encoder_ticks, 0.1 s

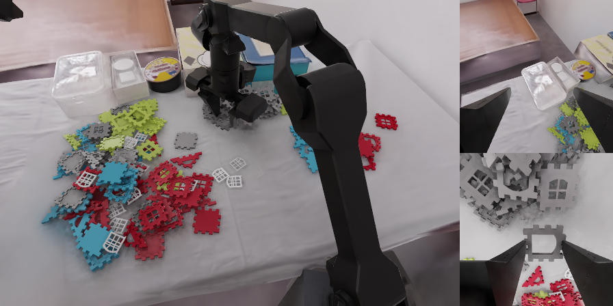R joints 35 132 116 -74 0 66, 369 -78 59, 1 1 -100, -52 -86 -2, 43. L joints 1 70 73 -44 0 1, 353 345 278, 76 2 -65, 1 -100 -1, 86. Camera -97 -156 501, 63 9 -77, 15 -99 1
2447,3547,3372,1209,2047,2799,43,2062,2845,2879,1551,2047,2059,86

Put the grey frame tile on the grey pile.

2453,3548,3323,1288,2068,2811,31,2062,2845,2879,1551,2047,2059,86
